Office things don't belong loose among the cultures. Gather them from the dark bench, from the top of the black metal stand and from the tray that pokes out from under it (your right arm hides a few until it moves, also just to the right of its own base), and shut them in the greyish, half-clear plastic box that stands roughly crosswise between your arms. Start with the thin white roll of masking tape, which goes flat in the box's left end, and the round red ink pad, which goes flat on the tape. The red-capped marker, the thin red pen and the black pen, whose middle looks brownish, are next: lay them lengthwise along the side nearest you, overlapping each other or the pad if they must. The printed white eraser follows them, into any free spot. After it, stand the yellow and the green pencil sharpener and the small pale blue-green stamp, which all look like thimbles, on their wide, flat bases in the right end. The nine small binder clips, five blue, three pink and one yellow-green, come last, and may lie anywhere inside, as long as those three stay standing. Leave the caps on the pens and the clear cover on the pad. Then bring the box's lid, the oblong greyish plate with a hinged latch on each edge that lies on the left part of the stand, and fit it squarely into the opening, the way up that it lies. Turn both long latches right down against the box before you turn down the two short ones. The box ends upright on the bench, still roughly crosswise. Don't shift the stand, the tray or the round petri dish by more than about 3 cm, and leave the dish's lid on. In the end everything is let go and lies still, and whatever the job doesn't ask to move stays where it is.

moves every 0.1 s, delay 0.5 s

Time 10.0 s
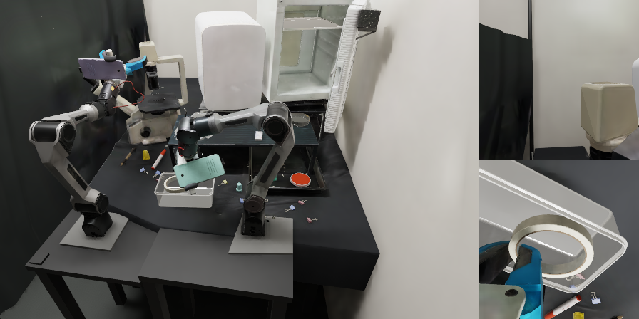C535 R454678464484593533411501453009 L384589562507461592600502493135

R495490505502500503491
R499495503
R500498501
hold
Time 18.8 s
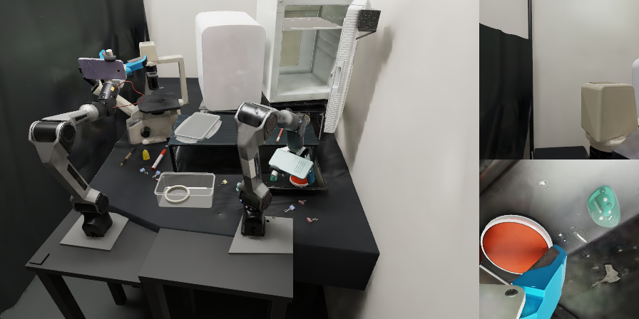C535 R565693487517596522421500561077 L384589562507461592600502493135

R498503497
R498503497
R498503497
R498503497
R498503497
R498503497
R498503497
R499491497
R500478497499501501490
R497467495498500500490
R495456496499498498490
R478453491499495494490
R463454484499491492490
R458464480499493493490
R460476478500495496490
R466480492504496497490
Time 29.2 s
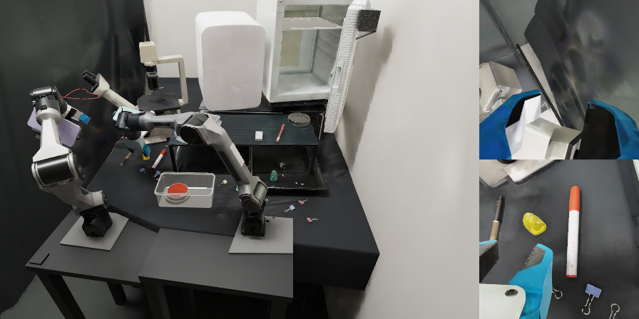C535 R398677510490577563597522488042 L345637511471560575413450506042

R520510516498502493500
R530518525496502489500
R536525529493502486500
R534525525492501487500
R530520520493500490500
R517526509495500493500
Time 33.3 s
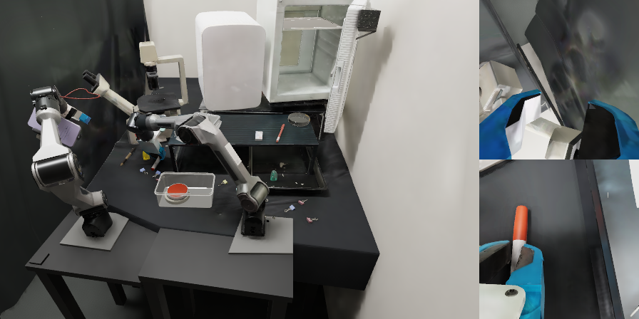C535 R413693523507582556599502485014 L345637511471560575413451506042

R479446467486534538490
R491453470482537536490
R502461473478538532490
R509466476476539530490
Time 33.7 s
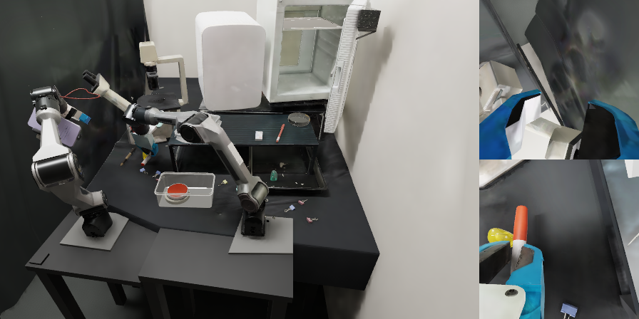C535 R404681515496584554596519477014 L345637511471560575413451506042

R515470479475541528490
R520472484474542526490
R522473487473543523490
R523474488473543522490
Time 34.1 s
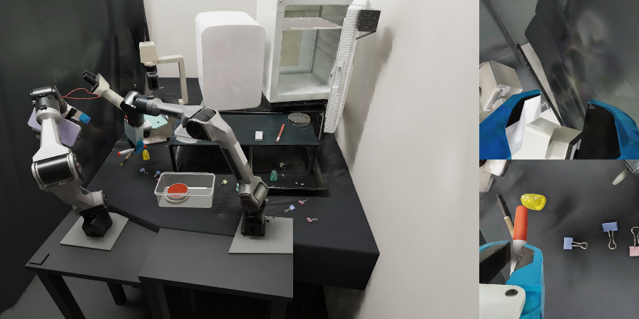C535 R396669502479588543567545441014 L345637511471560575413451506042

R526476488473544520490
R529479488472544518490
R530480489471545516490
R530481490471545515490
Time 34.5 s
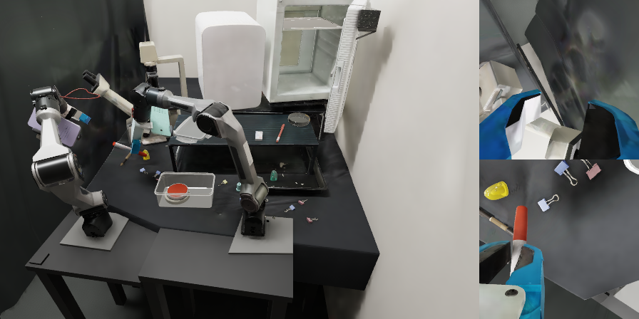C535 R400664492469591526519533407014 L345637511471560575413451506042

R532483489471545513490
R534485488470545512490
R534487487470545510490
R534488486470545509490
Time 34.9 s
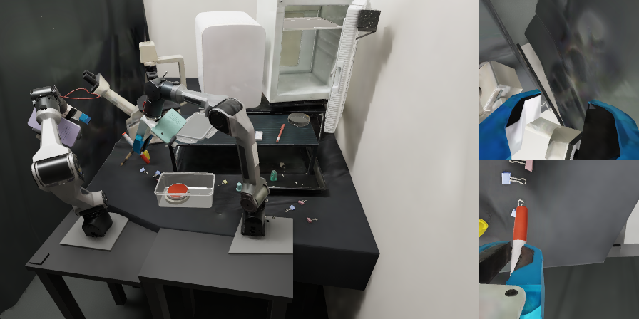C535 R408661486462592513467499406014 L345637511471560575413451506042

R534489485469545508490
R534490484469545508490
R534491483469545507490
R533493483469544506490
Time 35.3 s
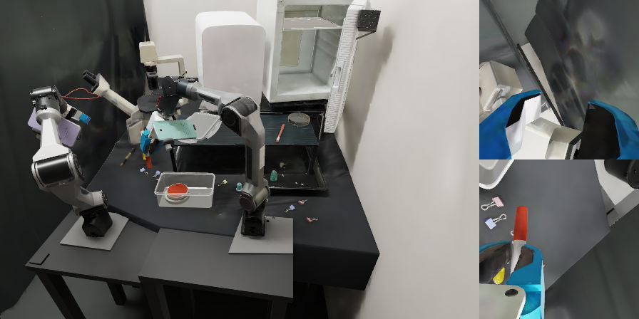C535 R417659480454589502428464441014 L345637511471560575413451506042

R531494483469544505490
R530496483468544505490
R530498483468544504490
R529500483468544504490
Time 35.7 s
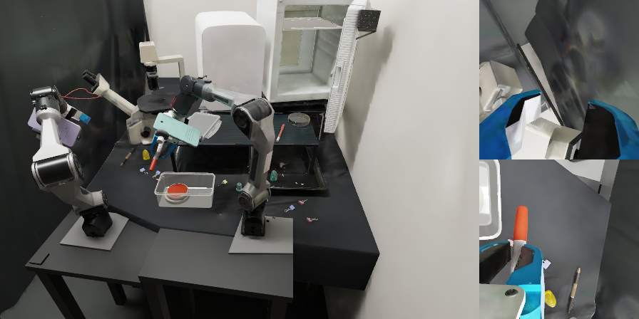C535 R426658474447585496415447493014 L345637511471560575413451506042

R529502483468544503490
R528504483468544502490
R532516483468543499490
R536528483468542497490
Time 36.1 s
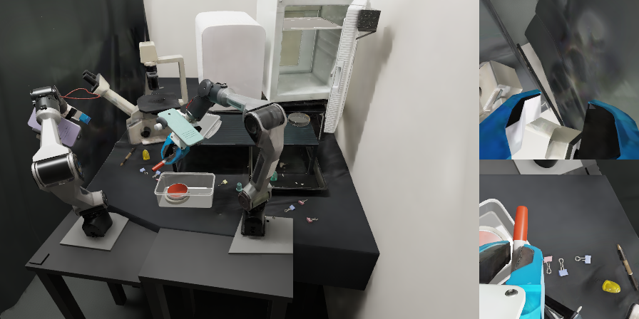C535 R437658466440580493435456561014 L345637511471560575413451506042

R527535488474527497490
R516536494480513500490
R507535500487499503490
R503536502491492505490
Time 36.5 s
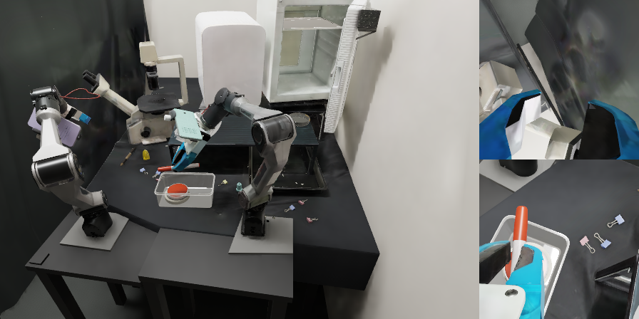C535 R445661460435576496478486596014 L345637511471560575413451506042

R502531502494490505490
R502524501496491505490
R502513501498494503490
R502505501500497502490
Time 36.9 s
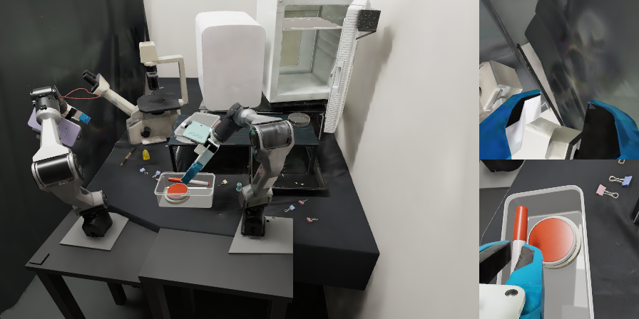C535 R453672456435576492508517598014 L345637511471560575413451506042

R502500500
R503498499
R503498499501498500514
R503498499500498500509
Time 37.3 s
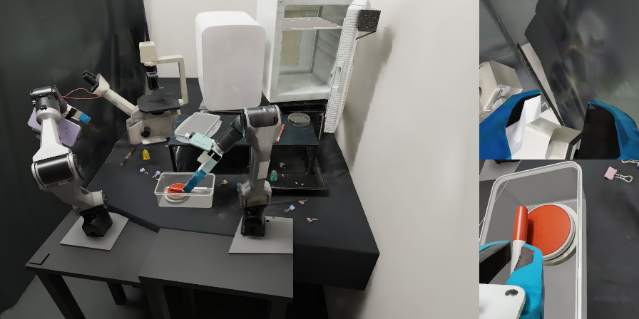C535 R453682456433571481500526596014 L345637511471560575413451506042

R503498498500498500505
R503498498
R502499498
R501499498
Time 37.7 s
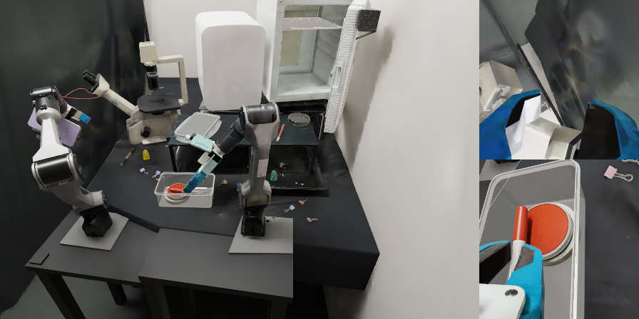C535 R452684457432570480499527596014 L345637511471560575413451506042

hold
hold
hold
hold
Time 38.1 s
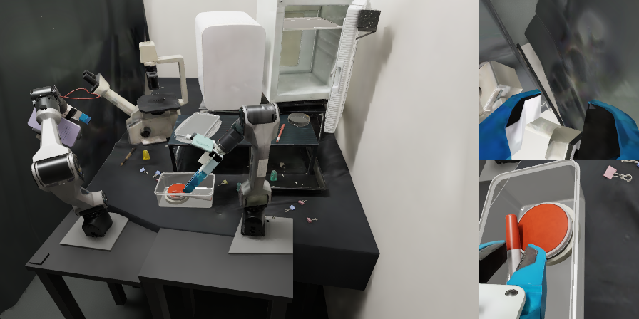C535 R453684457431570480499527596023 L345637511471560575413451506042

hold
R499489499503502498500
R498478499506504496500
R501472502508507495500
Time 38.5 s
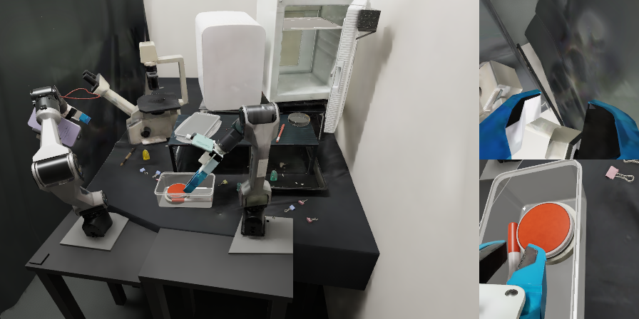C535 R453683457432570479498527596023 L345637511471560575413451506042

R504472506509508495500
R522474520512515492500
R539475534514522489500
R555476542514530488505
R564477547514536488505
R569476543512540489507
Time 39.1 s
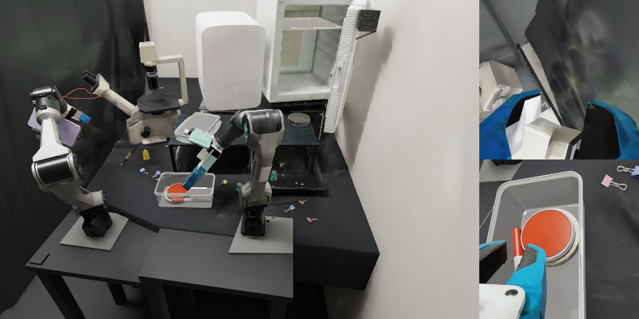C535 R453678457434573485501522598023 L345637511471560575413451506042

R572475540510542490505
R574473537508544493506
R575472533507545495500
R576470530506546498506
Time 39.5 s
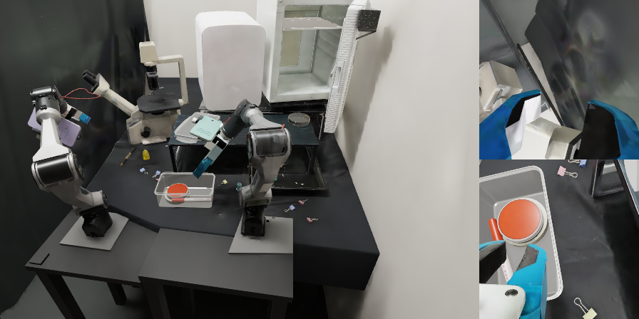C535 R465669467443581513527504596026 L345637511471560575413451506042

R576468527506547500505
R577468526505546502505
R577467525504545504500
R577469527503542506500
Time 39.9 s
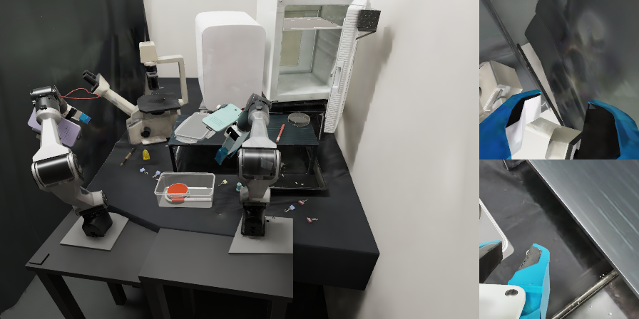C535 R485663478462584539562492578033 L345637511471560575413451506042

R576474528501540508500
R568482524501534508500
R560487520501528508500
R545492515502520505500
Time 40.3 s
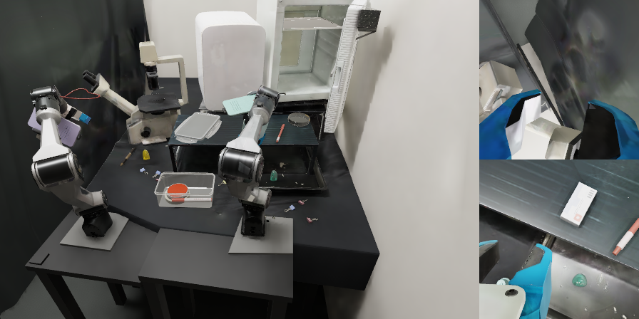C535 R510654487489582556593488536040 L345637511471560575413451506042

R533492512502513503500
R518494509503507501500
R511495507503504499500
R506496505502502499500
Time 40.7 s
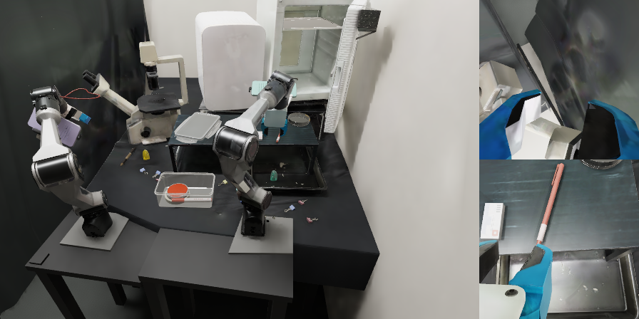C535 R536645497510582556599496488041 L345637511471560575413451506042

R505496505502502499500
R506496505502502499500
R505497505
R505497505
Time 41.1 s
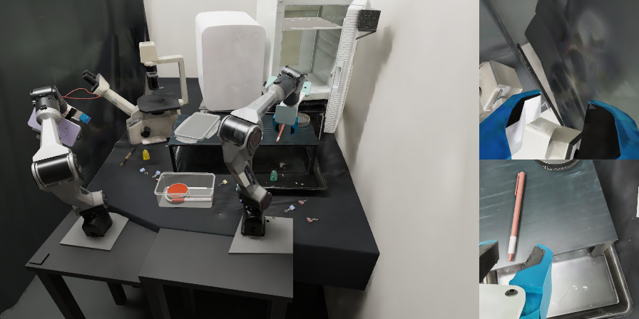C535 R545644499514583554597501474041 L345637511471560575413451506042

R504497504
R503498503
R501499501
hold
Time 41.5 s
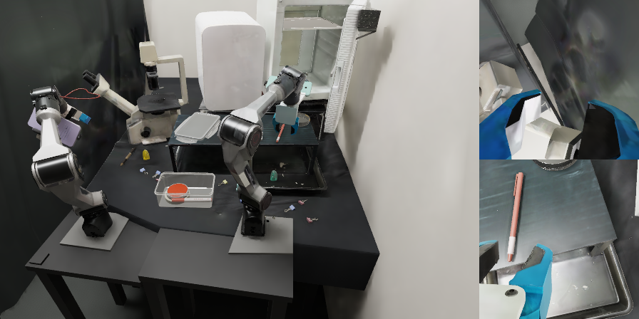C535 R545644499514583554596501473041 L345637511471560575413451506042

hold
hold
R498504511499499501500
R496508522499499503500
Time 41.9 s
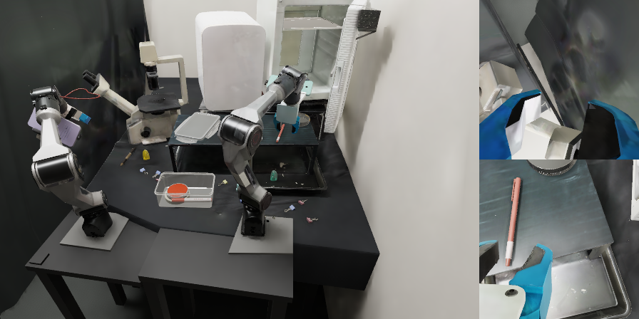C535 R546643500515582555596501472041 L345637511471560575413451506042

R495514534496499503500
R494517541494499502500
R494516540493500501500
R495514535494501501500
R498514523498502500500
R500515514
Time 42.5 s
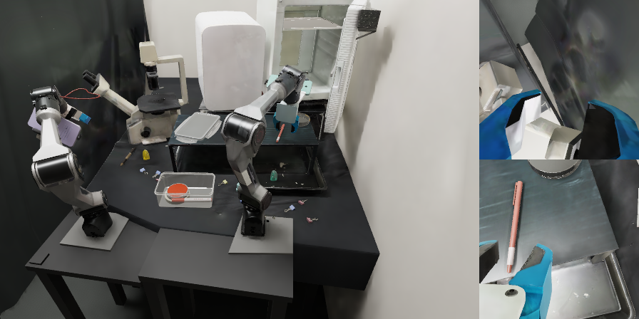C535 R546645505514583554596502473041 L345637511471560575413451506042

R501515506
R500517501
R499514498
R498509498
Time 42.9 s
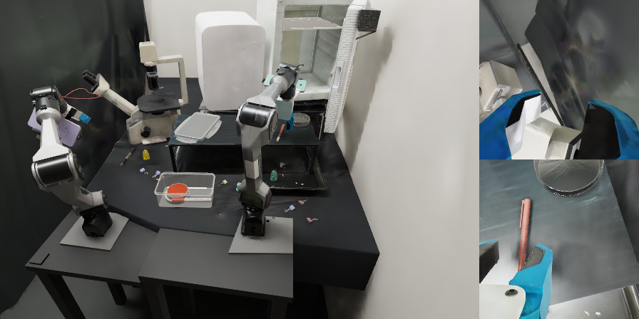C535 R544650517512587548596502473041 L345637511471560575413451506042

R498504498
R498503498
R498503498500499500460
R498503498500499500460
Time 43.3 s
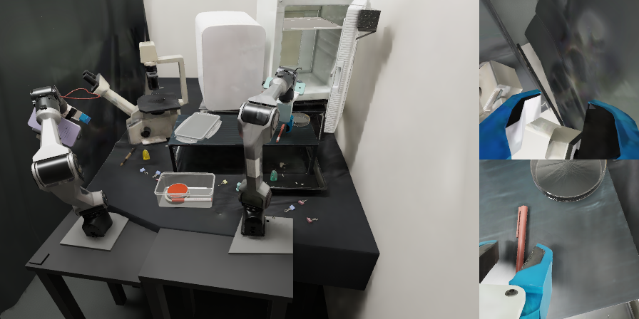C535 R544654520513586549596502472041 L345637511471560575413451506042

R498502498500499500474
R499499499500499499491
R499499499500499499492
R499499499500499500492
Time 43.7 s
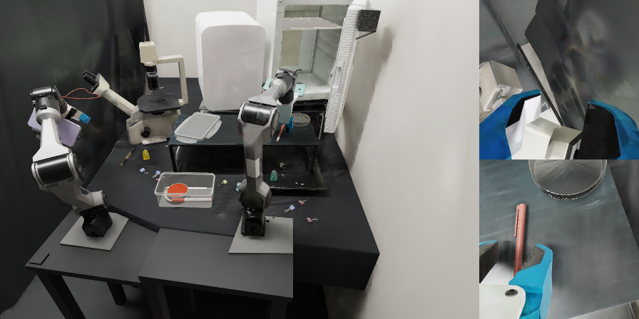C535 R544655520513586549596502471034 L345637511471560575413451506042

hold
hold
hold
hold
R501487500500501500492
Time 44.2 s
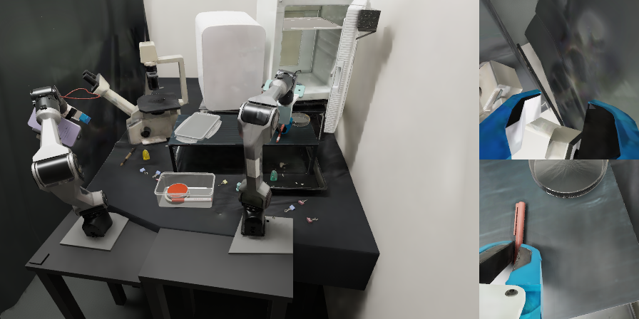C535 R544656520513587548596501472009 L345637511471560575413451506042

R502475500501502500492
R496472497499499500492
R489477493497496500492
R478487489497491499492
R469493488497486497492
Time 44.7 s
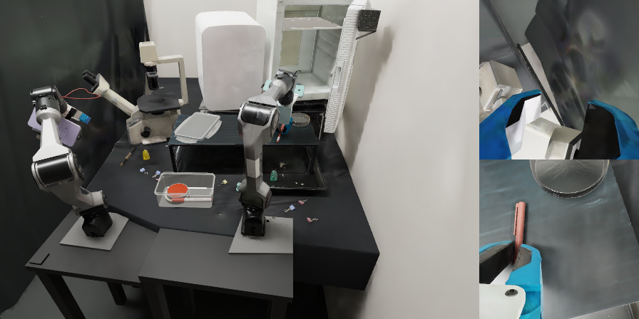C535 R544656520513587548596501473009 L345637511471560575413451506042

R455494485500476493492
R443494481501469491492
R433494473503464491492
R427494469505461492492
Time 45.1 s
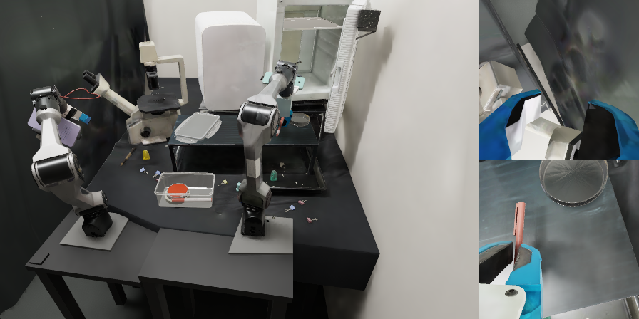C535 R542648519512587549597501475009 L345637511471560575413451506042

R425496463506461494492
R425497461507461495492
R426500458506462498492
R427503457505463501492
